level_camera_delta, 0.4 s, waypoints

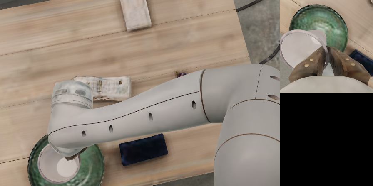R -162 1108 140, -12 99 -10, 72 16 68, 5. Camera 1242, 0 97 25, 100 0 0

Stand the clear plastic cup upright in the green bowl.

R500514499500500500499
